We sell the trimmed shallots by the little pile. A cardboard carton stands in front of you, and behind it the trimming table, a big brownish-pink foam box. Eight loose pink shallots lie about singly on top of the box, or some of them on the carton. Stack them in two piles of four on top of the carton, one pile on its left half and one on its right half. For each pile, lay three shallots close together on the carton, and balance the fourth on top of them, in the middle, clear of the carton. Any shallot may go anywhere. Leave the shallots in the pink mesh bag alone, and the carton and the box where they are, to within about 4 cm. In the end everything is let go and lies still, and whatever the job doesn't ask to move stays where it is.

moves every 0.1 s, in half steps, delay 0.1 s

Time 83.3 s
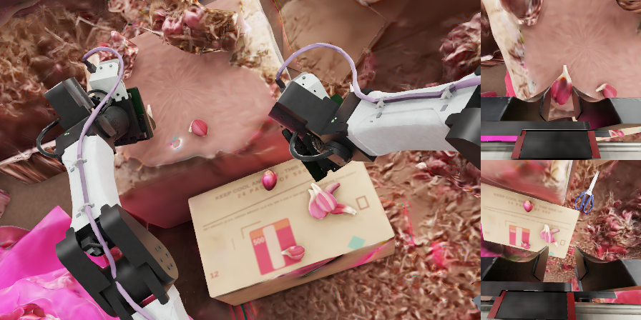C562 R479699333476586545587500549058 L384692364498571570600499504044

L526384445505496502500
L543432419499494498500
L545460415502490499500
L550468415506488504500
L551458419512486507500
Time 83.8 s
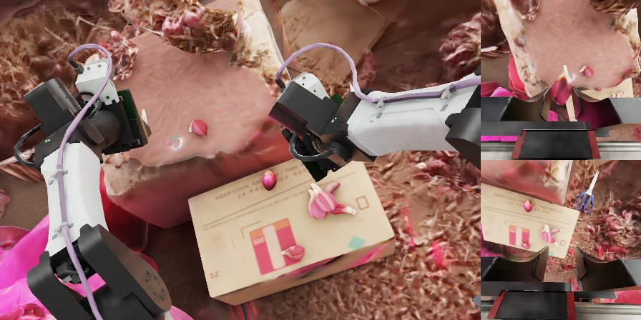C562 R479699333476586545587500549058 L393684346498576565600496508044

L556454419518484509500
L555458417521484510500
L553496418521482510500
L548532421518482509500
L538586437512482505500
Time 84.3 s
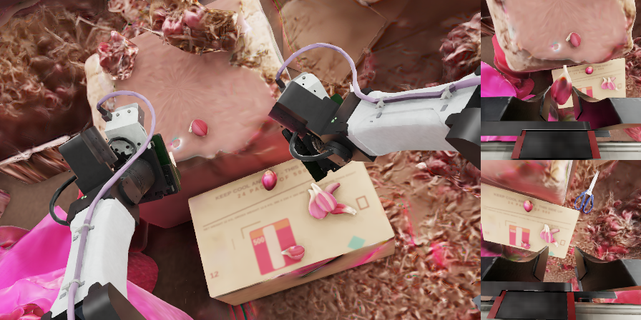C562 R479699333476586545587500549058 L409688322493576564599496515044

L526620454509484505500
L511616477512486505500
L503612492515486508500
L498596501515488508500
L498580505518490509500
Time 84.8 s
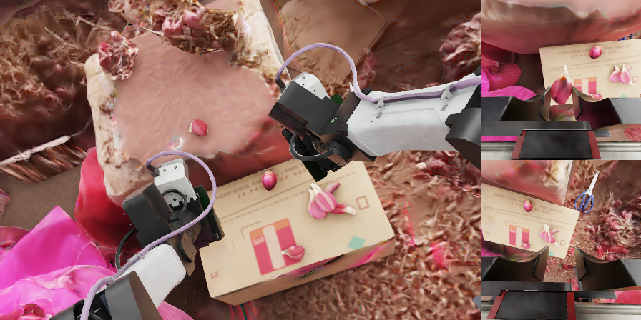C562 R479699333476586545587500549058 L417716310490579560597495522044

L492548515518492509500
L490530516517494507500
L488508517514496506500
L492500511512496505500
L494500505509496505500
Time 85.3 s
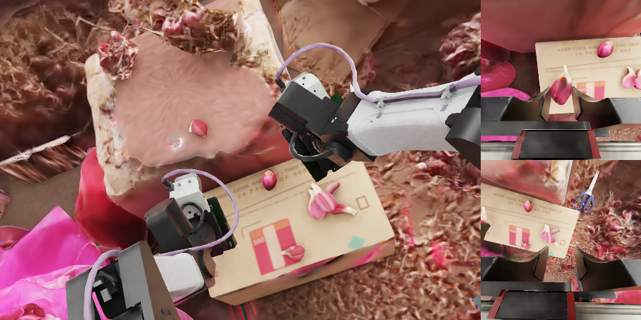C562 R479699333476586545587500549058 L416723311487575565597496523044

L497504499504496503500
L499506498
L498506496
L500508496
L500506496
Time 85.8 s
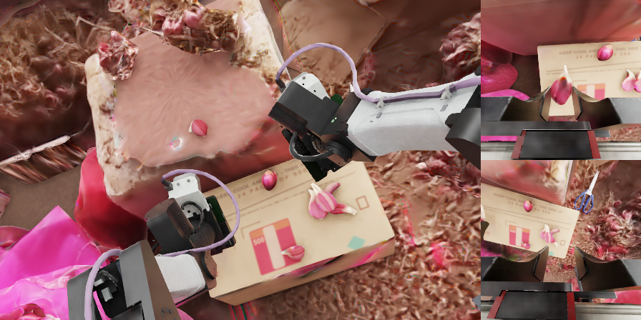C562 R479699333476586545587500549058 L416723312485574566597497525044

hold
hold
hold
hold
hold
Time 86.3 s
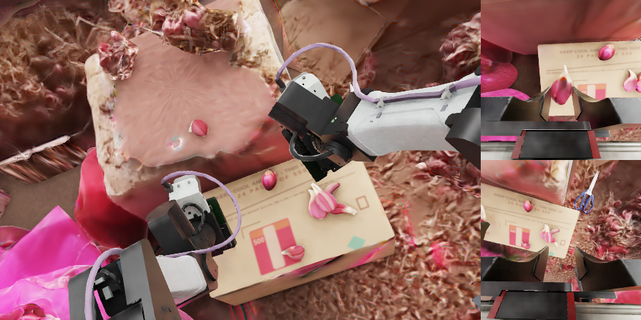C562 R479699333476586545587500549058 L416723311485574566597497525044

L495500513503502501500
L490500525505502502500
L490508529
L487510533506502504500
L490514529506502504500
L493518521505502502500
L494516519505502502500
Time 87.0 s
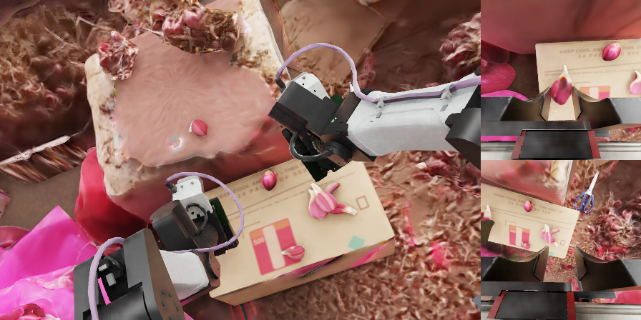C562 R479699333476586545587500549058 L416729312485575565597497525044

L491512522508502503500
L490508525508502503500
L490508525508500503500
L489504523508500503500
L490504521506500504500
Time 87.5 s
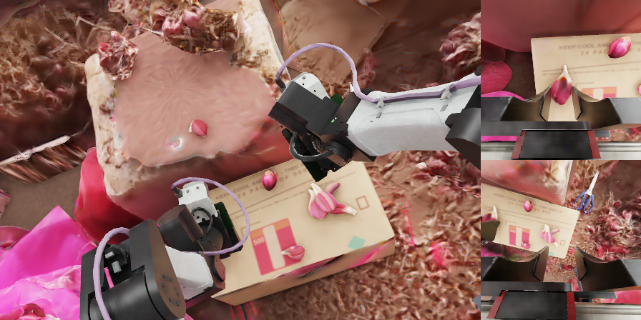C562 R479699333476586545587500549058 L416734312485575565597497525044

L494504514
L495504509503502501500
L497500508
L497498508
L496496511
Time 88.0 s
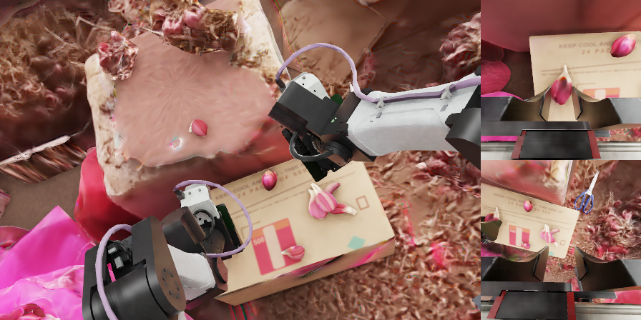C562 R479699333476586545587500549058 L416736312485574565597497525044

L495496509
L495496509
L495496509
L495496509
L495498509
L496498506
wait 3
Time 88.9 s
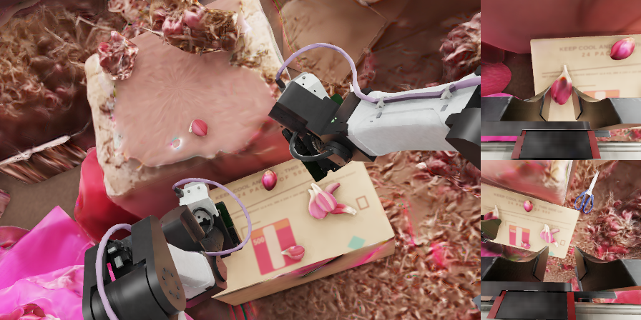C562 R479699333476586545587500549058 L415735313485574566597497525044

L500500500500500500514
L500500500500500500509
L500500500500500500505
hold
hold
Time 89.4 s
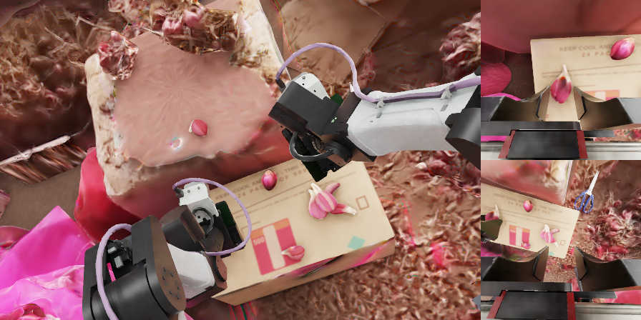C562 R479699333476586545587500549058 L415735313485574566597497525052

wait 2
R480466501504490507500 L497466508505500502500
R461432502509482513500 L495432516509500505500
R448420485509466513500 L492390515509500505500
R442420468506452508500 L490352512509500505500
R446446449500440500500 L474338502505492502500
R456470437496436493500 L462352485497488499500
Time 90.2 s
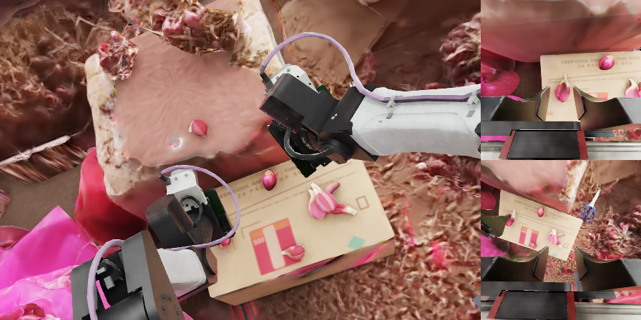C562 R472687331462581545579503561058 L413715319482567572597499525052

R465496433495436489496 L449378465487480495500
R465510433494434487495 L439390450483476493500
R471530427493434486495 L440394438479472490500
R478550424492434484500 L442392433479472488500
R476570425492432484500 L442388433479470488504
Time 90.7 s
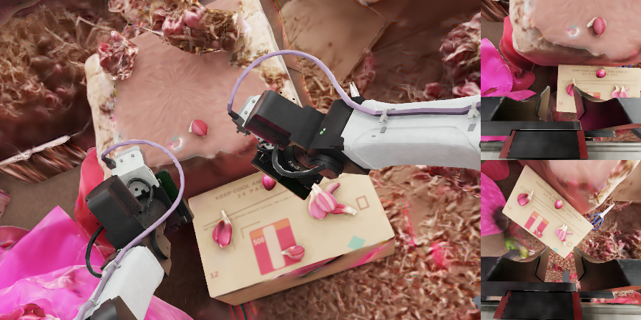C562 R466688321453583530554500584053 L400692316475570567593499536052

R473588426491432487500 L445386429479468488500
R467606429493432490500 L448398425475468486500
R459612431495434494500 L450410422473466482500
R440606436498434501500 L451406419475466481500
R424598441499432507500 L454406420475466481500
